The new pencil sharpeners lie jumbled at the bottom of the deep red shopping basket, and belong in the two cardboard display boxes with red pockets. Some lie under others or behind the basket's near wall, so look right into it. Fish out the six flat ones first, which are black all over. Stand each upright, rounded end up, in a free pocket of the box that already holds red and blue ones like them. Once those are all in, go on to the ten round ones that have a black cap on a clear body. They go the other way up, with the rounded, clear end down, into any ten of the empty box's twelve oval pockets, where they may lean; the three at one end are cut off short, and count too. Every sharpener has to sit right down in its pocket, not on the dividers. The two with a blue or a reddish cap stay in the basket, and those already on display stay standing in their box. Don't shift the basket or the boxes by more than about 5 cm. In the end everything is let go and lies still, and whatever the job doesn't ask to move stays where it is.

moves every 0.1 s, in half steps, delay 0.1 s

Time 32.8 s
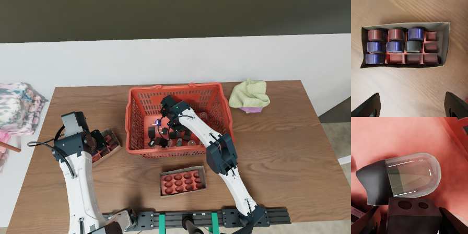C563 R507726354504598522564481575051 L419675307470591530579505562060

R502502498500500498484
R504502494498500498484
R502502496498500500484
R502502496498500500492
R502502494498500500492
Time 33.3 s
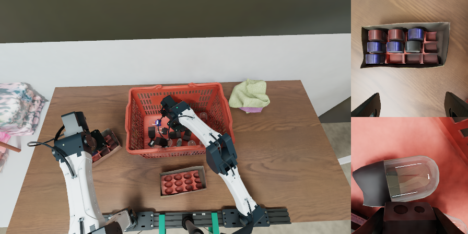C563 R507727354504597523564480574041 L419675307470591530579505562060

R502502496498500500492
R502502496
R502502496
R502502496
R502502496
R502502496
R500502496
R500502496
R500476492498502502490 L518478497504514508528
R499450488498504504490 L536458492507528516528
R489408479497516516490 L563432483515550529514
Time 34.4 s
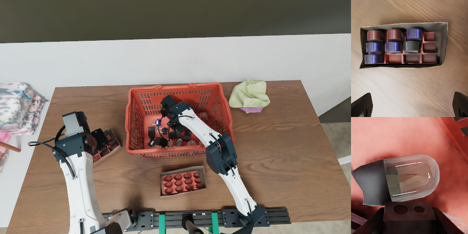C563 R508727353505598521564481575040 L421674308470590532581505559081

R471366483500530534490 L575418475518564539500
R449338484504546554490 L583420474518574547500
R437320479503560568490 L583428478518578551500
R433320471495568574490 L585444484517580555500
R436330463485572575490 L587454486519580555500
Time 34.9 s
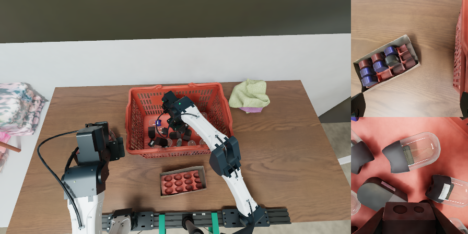C563 R505712347494599514581496559037 L441657303474575561597518518088

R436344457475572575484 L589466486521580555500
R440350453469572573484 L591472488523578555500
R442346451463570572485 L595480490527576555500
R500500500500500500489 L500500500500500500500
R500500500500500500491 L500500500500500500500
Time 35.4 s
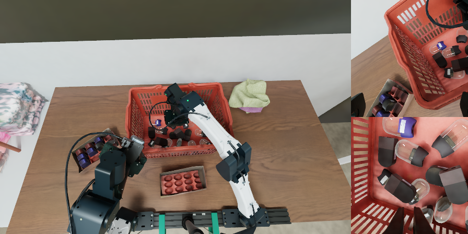C563 R496693339465593507592533519008 L463650298497555583585545472088

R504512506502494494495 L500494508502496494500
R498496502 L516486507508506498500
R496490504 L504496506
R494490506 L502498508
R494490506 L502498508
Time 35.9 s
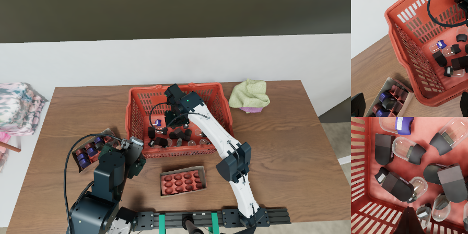C563 R497695339468594506593530521000 L462650298497556583586544474088

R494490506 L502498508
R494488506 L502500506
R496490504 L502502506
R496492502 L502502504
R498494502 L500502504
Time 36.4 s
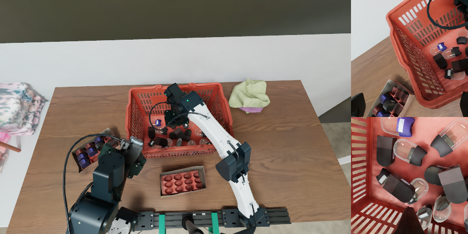C563 R496694339467594507593531521000 L462649298497554584586544474088

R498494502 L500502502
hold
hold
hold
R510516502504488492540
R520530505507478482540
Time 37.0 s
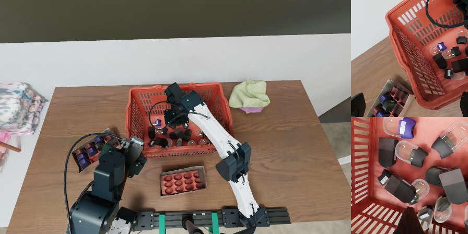C563 R496693340466594508593531521009 L462649299497555584586544474088

R536552512511458468540
R549568518516444455520
R549570524518440457510
R545566526518442461500
R533556522513456471500
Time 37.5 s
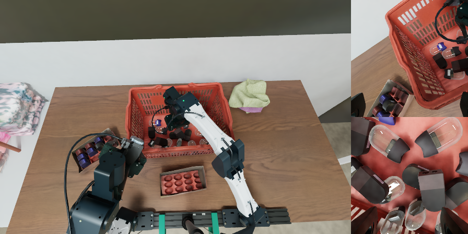C563 R502705341484599505587512548058 L462649299497555584586544474088

R525554517509470478500
R518544511505482486500
R516532505503490488500
R514520503500494492500
R512516505500496494500
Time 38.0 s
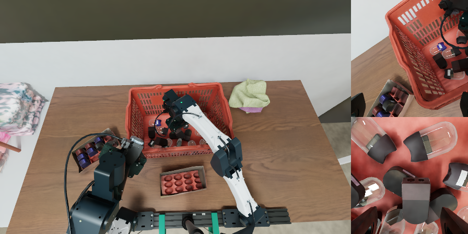C563 R504710342490599506581505558058 L462649299497555584586544474088

R510516502500496494500
R510516502500498494500
R510514502
R508508502
R504504502
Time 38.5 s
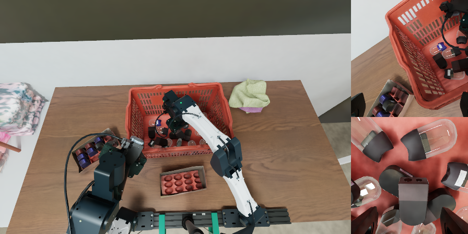C563 R505711342492599506581503559058 L462649299497555584586544474088

hold
hold
hold
R502524504498500496500
R504548508496500492500
R504566504492500490500
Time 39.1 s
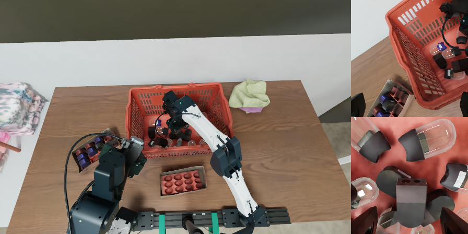C563 R505713343493600506581502559058 L462649299497555584586544474088

R502566502492500492500
R500544502496500496500
R500528502496500496500
R500512500
hold
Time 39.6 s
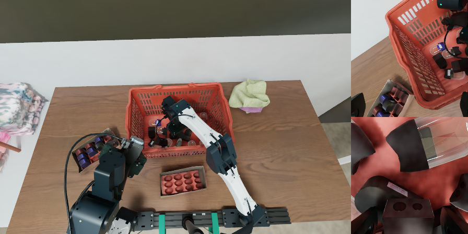C563 R506726343499600501581501559058 L462649299497555584586544474088

R498490504
R498490504
R498490504
R498490502
R498494502502500502492
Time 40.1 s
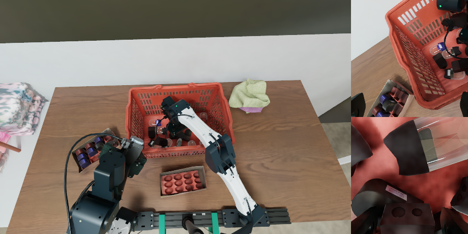C563 R506726343499600501581500559058 L462649299497555584586544474088

R500496500502500502492
R500496498500500500484
R500498496500500500484
R500496498500500500484
R502496498500500500484
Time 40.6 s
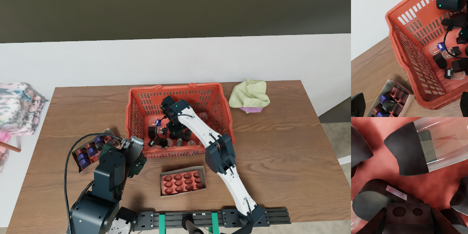C563 R506726343499600501581500559037 L462649299497555584586544474088

R502496498500500500484
R502498498500500500492
R502498498500500500492
R502496498500500500492
hold
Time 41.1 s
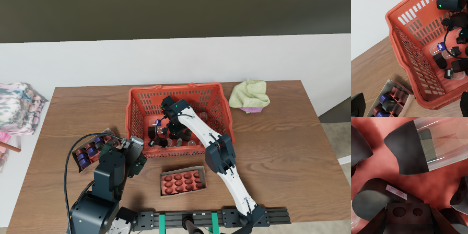C563 R506726343499600501581500559036 L462649299497555584586544474088

hold
hold
hold
hold
R502470502500502502490 L524498497506514504500
R508444502500504504490 L548498496514526509500
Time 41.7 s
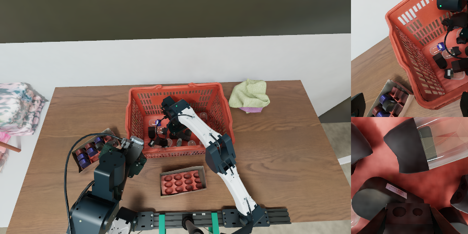C563 R506726343500600500581500559036 L463649299498554584586544474088

R500402500501518514490 L582502492523544513500
R490368502505532526490 L601504489531552517500
R480348495502552540490 L596510500531546519500
R468338489500566552490 L585516516527534519500
R461342476491576558490 L553526532515518517500
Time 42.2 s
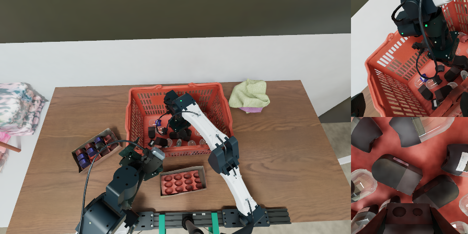C563 R507710340493600498588507547036 L482648299526535590573554458088

R458354464479578559490 L530530537505508514500
R458370456467578559490 L513522527501502512500
R456380454459576558490 L503514514500502508500
R454378452453574558490 L498506506
R454370450451570560490 L498502504
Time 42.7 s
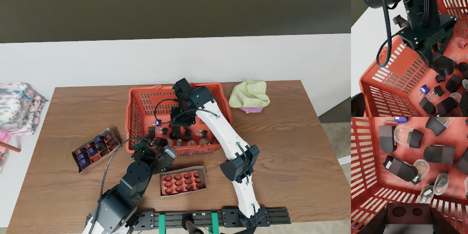C563 R501683334460592500592540501036 L489652304529533590567560457088

R455376444451560554490 L500502504
R457384436452550546490 L498502504
R463414438462534534490
R469440444473522523490
R474466457481510513490
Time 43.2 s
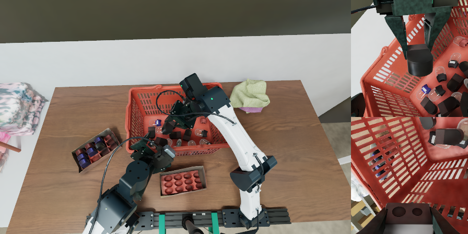C563 R496663326437578500572558461036 L488652304529533590567561457088

R479478473490504510490
R485486485494502508490
R488486489496500508490
R488480489498498508490
R488478489500498508490
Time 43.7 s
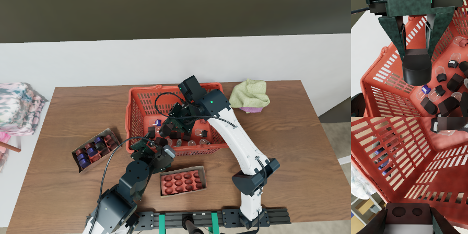C563 R494662323436577497569556454036 L488652304529533590567561457088

R488480491502498508490
R492482494502498506490
R496486496
R498494498
hold
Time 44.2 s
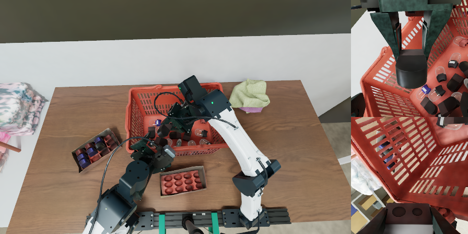C563 R493660322433574497567559455036 L488652304529533590567561457088

hold
hold
L507500514500502498500
L515500529500504498500
L522512543
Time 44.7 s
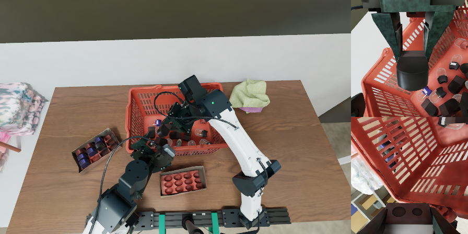C563 R493659322433574497567559455036 L488651305529531591568560458088

R500504502 L528518549496506500500
R500504502 L522518541498506500492
R500504502 L517516529496504502492
R500504502 L511506513498504500484
R500506502 L508502504500504500484
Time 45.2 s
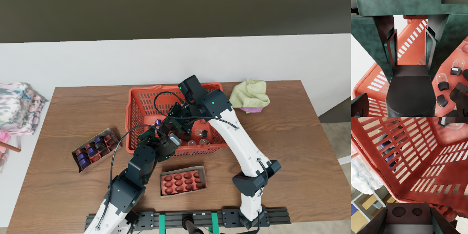C563 R493659322433574497567559455036 L492655314530534589567559455078

R500506502 L504496502502502500484
R500506502 L502498500500502500484
R500506502 L502500500500502500489
R500506502
R500506502 L502500500500500500484
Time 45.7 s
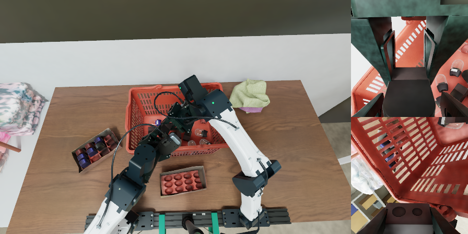C563 R493659321433574497567559455036 L493655315531533589567559455052

R500506502 L500500500500500502492
R500504502 L500500500500500502484
R500504502 L502500498500500500484
R498504504 L502500498500502500484
R500504504 L502502498498502500484
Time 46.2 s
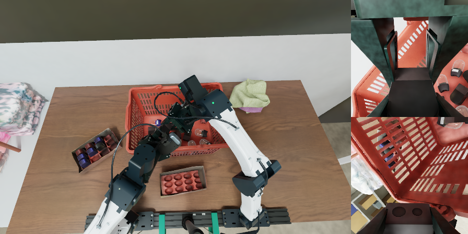C563 R493659321433574497567559455036 L493655315530533589567560455036

R500504502 L502502498498502500492
R500504502 L502500498500502500492
R500504502 L502500498500502500492
R500504502
R498504502
R500504502
R500504502
R500504502
R500504502
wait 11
R500502502500500498519
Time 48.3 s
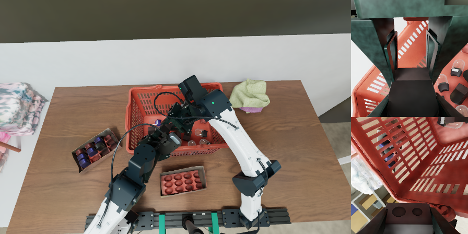C563 R493659321433574497567559455036 L492655315530533589567560455036

R500502502500500500519
R500500502500500500512
R502490496 L490500504500492500490
R502490494 L488500505500490500490
R502490496 L488500505500490500490
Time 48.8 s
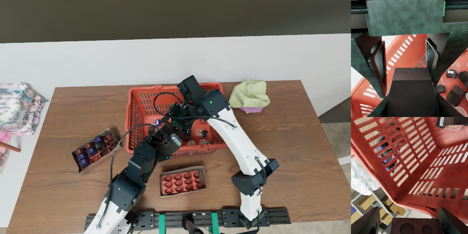C563 R492661322434575496568558455054 L494655314535533588565559452036

R522474499506494498500 L464490490496484498490
R540460500512488497500 L441482473490478496490
R529484513534466494500 L405464480485460487490
R515524529551448490500 L374440498483442479490
R497568530555432483500 L359438518481430471490
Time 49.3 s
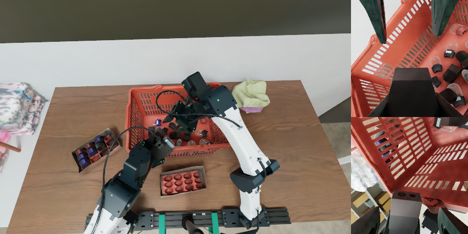C563 R497657321436576496573560467054 L484658310523545586569555453036

R487590529557424477500 L361452524479424469490
R483600529559418475500 L366472530478424465490
R475604521557414475500 L370486532478422463490
R473604517555410475500 L374506534476422461490
R473604517553410474500 L382520533476424459490
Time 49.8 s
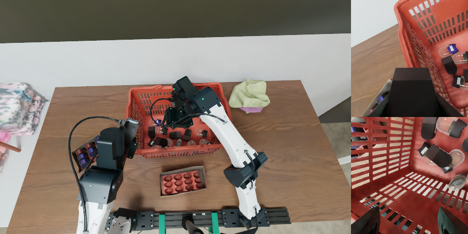C563 R494672327448585497582552524054 L454655313487563577592536487036

R473604517549410474500 L392540535478428457490
R473606515547408472500 L402558538478430455490
R471608513545408472500 L416582538476436455490
R469608515543408474500 L424594539478438455490
R471608511535420478500 L432606537478442455490
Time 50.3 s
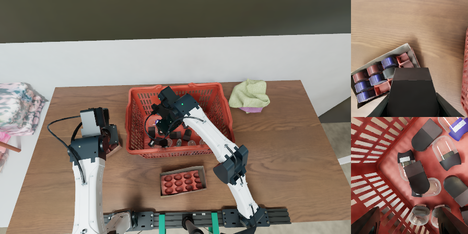C563 R488692330463593498559525577054 L432670319473583548595515527036

R474610507527432479500 L438614537478442457490
R480594501517454485500 L452610534484452465490
R484578497509470488500 L463606530487458471490
R492550494502484492500 L477582523497472482490
R496530494500492496500 L488572509497480486490
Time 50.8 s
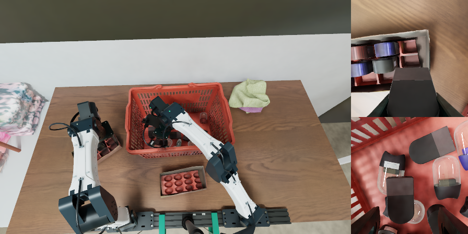C563 R484709332472596501530508595054 L421693324481595526584502554036

R496520492 L494548502498488490490
R496516492 L494528502498492494490
R496510492 L494516504498494496490
R496508492 L494514504498494496490
R496508492 L494514504500494496490
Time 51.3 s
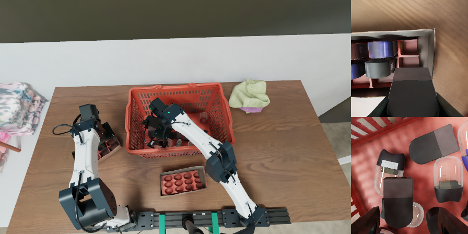C563 R484711332473596500528508596054 L420699325483595525582500558036

R496506494 L494514504
L496510504
L498510500
L500506500
hold
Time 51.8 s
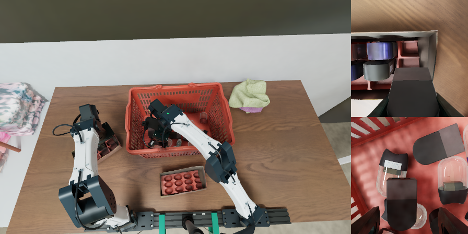C563 R483712331473596500528508596054 L420701325483596524580499560036

hold
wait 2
R488518495494498504505 L502508502498498498490
R476536491488498507505 L504518504496496494490
R475554487484496507500 L504530504494496494490
R477562485482496507500 L502534506492498494490
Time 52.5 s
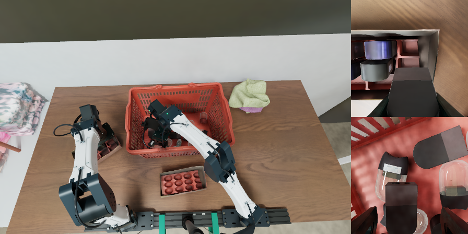C563 R481717331472596497527511596058 L420704325485596522579498561036

R483548487484496505500 L498534508492500496490
R487536485488498503500 L494536510492500498490
R490518490492498504500 L493534512
R492502494496498504500 L494528510496500500490
R492498494496498504500 L496524504
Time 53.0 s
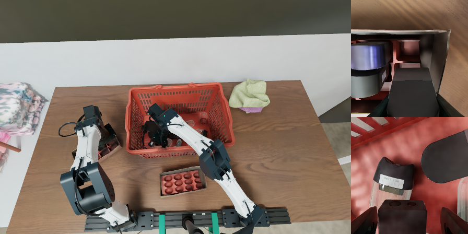C563 R480724330471595491526517595058 L419711327488598517579499562036

R494498494 L498522500494500500490
R494498494 L502516494492500498490
R494498494 L507510488492500496490
R496500496496500502492 L507506488492500496490
R496500498498500502492 L508502490494500496490
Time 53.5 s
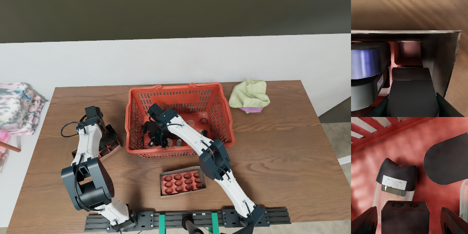C563 R479724329470595490526518595056 L419715327489598514579500562036

R496498498500500502484 L504502494
R498494500500500502484 L502502498
R500494500500500500484 L498506502
R500494502500500500484 L496510506498500502490
R500494502502500500484 L496506504
